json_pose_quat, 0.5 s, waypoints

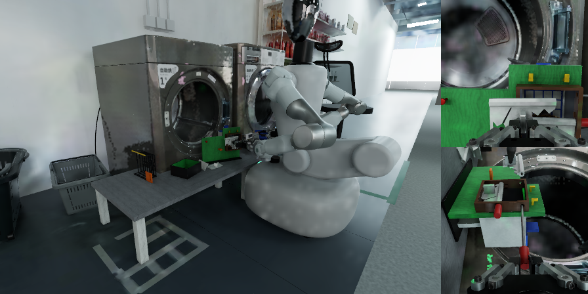R 299 -103 402, 81 59 0, 1 -1 100, 14. L 318 137 382, 96 -27 -12, -27 -96 2, 8. Camera -569 1156 758, 67 -68 -29, -71 -70 1
{"right": {"position": [0.299, -0.103, 0.402], "rotation": [0.316, 0.323, 0.628, 0.634], "gripper": 0.014}, "left": {"position": [0.318, 0.137, 0.382], "rotation": [0.096, 0.741, -0.095, 0.658], "gripper": 0.008}}

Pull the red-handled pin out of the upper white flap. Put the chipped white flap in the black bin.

{"right": {"rotation": [0.316, 0.323, 0.628, 0.633], "gripper": 0.000}, "left": {"position": [0.333, 0.337, 0.370], "rotation": [-0.030, 0.816, 0.083, 0.572], "gripper": 0.003}}
